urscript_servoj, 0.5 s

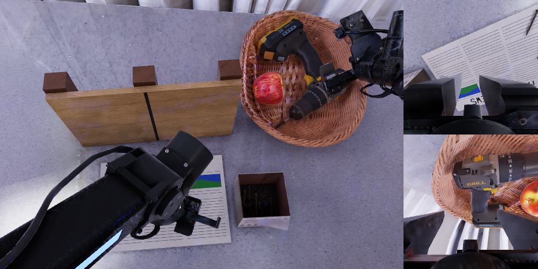R joints -9 128 98 -21 -10 -31, 570 -313 128, 63 9 -77, -36 91 -19, 83. L joints -38 104 67 -47 2 -18, 263 42 101, 6 -7 -100, 33 94 -5, 25. Camera 143 0 709, 42 -1 -91, -1 -100 1
servoj([-0.1645, 2.2261, 1.7036, -0.3713, -0.1737, -0.5474]) # right
rq_move(2) # right
servoj([-0.6626, 1.8170, 1.1642, -0.8212, 0.0325, -0.3143]) # left
rq_move(179) # left

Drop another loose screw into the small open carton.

rq_move(0) # right
servoj([-0.3657, 1.7542, 0.8141, -0.6485, 0.0131, 0.2264]) # left
rq_move(177) # left
